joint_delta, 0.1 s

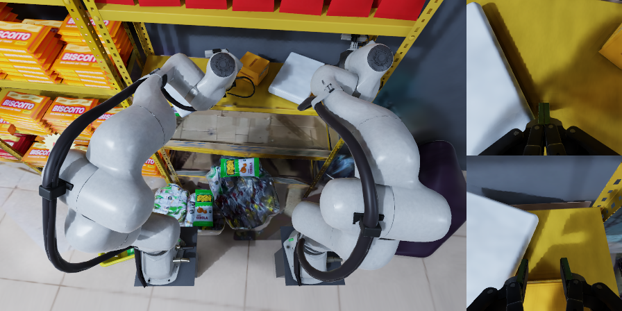R joints -21 -22 12 -136 16 155 -13, 578 -391 85, 65 -6 -76, -9 -100 0, 44. L joints -10 -12 -18 -128 25 140 -51, 543 67 26, 53 8 -84, 16 -99 0, 1. Camera -174 20 791, 47 -1 -88, -1 -100 1

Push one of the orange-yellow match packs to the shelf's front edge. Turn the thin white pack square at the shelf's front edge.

R466549550508459587572499 L497473504471489502505499
